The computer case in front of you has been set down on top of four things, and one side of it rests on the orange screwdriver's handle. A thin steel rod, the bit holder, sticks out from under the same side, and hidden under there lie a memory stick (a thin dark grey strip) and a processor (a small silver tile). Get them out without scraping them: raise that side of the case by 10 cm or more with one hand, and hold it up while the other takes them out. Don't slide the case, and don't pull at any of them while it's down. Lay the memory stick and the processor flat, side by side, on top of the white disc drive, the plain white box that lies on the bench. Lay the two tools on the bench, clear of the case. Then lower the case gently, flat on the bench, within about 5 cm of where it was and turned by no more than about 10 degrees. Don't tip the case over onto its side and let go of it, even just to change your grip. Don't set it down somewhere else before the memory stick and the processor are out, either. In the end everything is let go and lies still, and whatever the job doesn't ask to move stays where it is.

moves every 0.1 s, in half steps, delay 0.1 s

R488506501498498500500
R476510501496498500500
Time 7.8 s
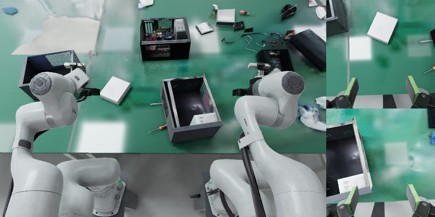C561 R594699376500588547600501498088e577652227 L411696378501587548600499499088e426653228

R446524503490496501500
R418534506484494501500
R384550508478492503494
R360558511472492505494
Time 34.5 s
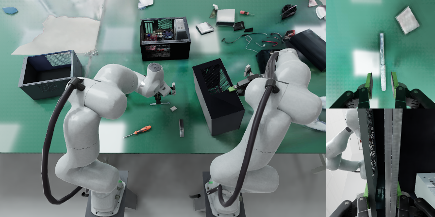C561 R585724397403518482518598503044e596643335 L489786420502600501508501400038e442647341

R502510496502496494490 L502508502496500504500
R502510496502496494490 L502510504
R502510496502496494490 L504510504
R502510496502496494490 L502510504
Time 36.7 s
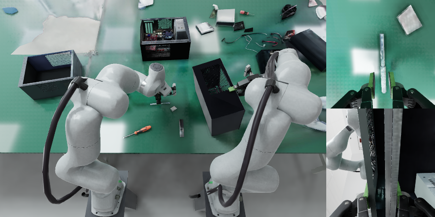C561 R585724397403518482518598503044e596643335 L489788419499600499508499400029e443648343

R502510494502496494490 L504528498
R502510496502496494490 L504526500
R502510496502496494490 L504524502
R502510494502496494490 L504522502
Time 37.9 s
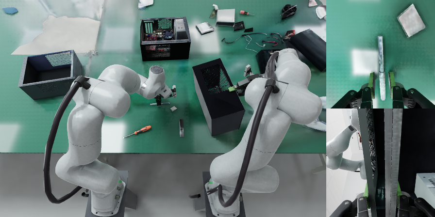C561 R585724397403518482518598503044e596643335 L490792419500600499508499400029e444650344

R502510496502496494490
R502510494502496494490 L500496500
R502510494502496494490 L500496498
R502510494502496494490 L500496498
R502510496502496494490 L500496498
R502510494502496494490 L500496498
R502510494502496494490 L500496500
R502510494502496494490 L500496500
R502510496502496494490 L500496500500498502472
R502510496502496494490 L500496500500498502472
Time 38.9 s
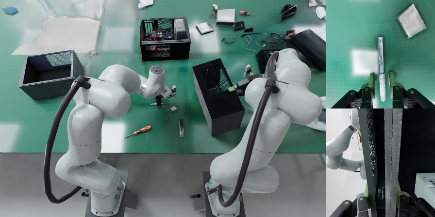C561 R585724397403518482518598503044e596643335 L490792419500600500508500400028e444651344

R502510494502496494490 L500496500500500500472
R502510494502496494490 L498496500500500500487
R502510494502496494490 L496488500500500500490
R502510494502496494490 L496480500500500500490
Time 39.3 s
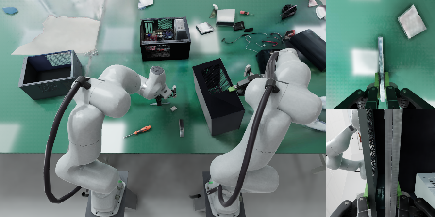C561 R585724397403518482518598503044e596643335 L490792419500600500509500400010e444650344

R502510494502496494490 L482454497500500500490
R502510494502496494490 L468432492
R502510494502496494490 L421430478
R502510494502496494490 L378434466
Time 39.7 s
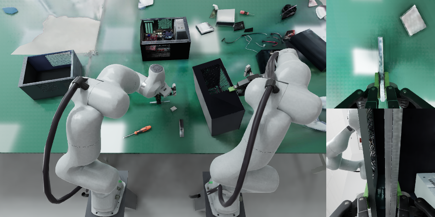C561 R585724397403518482518598503044e596643335 L488786421499600502510502400010e441647341

R502510496502496494490 L341460454
R502510494502496494490 L321484447494504498490
R502510494502496494490 L337512449496504496490
R502510494502496494490 L363532455498504494490
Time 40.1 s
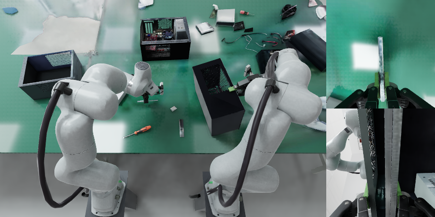C561 R585724397403518482518598503044e596643335 L463782417497600500509500400010e434641335

R502510494502496494490 L412544465500502494490
R502510494502496494490 L448548473500502494490
R502510494502496494490 L481542485500504494490
R502510494502496494490 L500536494500504494490
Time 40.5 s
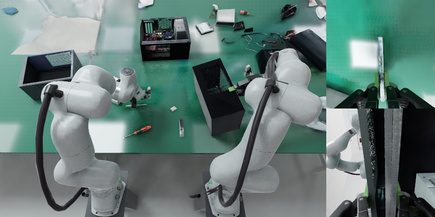C561 R585724397403518482518598503044e596643334 L450787412498600500510501401010e430639335

R502510494502496494490 L506532500498504496490
R502510496502496494490 L504528504498504496490
R502510494502496494490 L504524504
R502510494502496494490 L504520508
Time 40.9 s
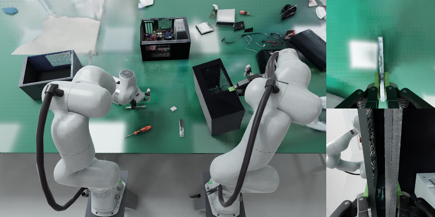C561 R585724397403518482518598503044e596643334 L450789411498600500510500400010e430640335

R502510496502496494490 L504516508
R502510494502496494490 L504516508
R502510494502496494490 L504516508
R502510494502496494490 L504516508
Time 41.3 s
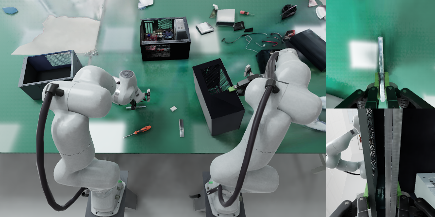C561 R585724397403518482518598503044e596643334 L450790411498600500509500400010e430641336

R502510494502496494490 L502512508
R502510496502496494490 L502506508
R502510494502496494490 L500502506
R502510496502496494490 L500498504
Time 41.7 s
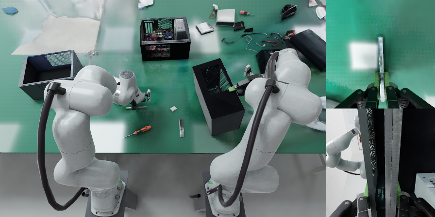C561 R585724397403518482518598503044e596643334 L450792412499600500508500400010e430642338

R502510494502496494490
R502510494502496494490 L502496498
R502510496502496494490 L502496496
R502510494502496494490 L502498496
R502510494502496494490 L502498496
R502510494502496494490 L502498496
R502510496502496494490 L502498496
R502510496502496494490 L502498496
R502510494502496494490 L500498496
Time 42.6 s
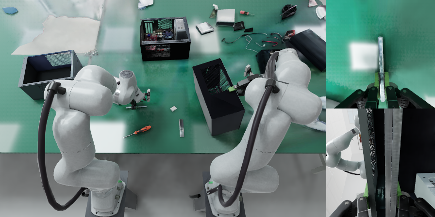C561 R585724397403518482518598503044e596643334 L451792413500600500508500400010e430642338

R502510494502496494490 L500498496
R502510494502496494490 L498498496
R502510494502496494490 L498498496
R502510494502496494490 L498496496500500500515
R502510494502496494490 L500496496500500500515
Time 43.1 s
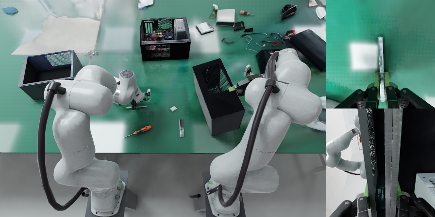C561 R585724397403518482518598503044e596643334 L451792413500600500508500400010e430642338

R502510494502496494490 L500496496500500500515
R502510494502496494490 L500494496500500500507
R502510494502496494490 L502484496
R502510496502496494490 L504476496
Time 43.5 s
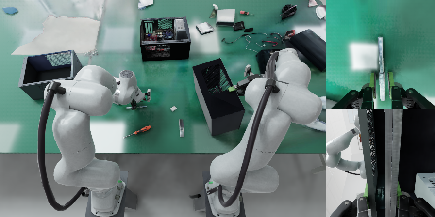C561 R585724397403518482518598503044e596643334 L451792413500600500508500400025e430642337

R502510494502496494490 L528456495500496500506
R502510496502496494490 L550442493500490500506
R502510496502496494490 L594440491500478502512
R502510496502496494490 L630446489500464502507
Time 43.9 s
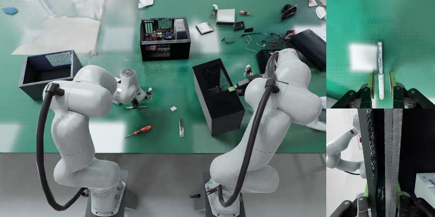C561 R585724397403518482518598503044e596643334 L456787412501600499511499401031e431640335

R502510496502496494490 L662460489500454502512
R502510494502496494490 L678474493500446502507
R502510494502496494490 L680484496500444502513
R502510494502496494490 L678490503500442502507
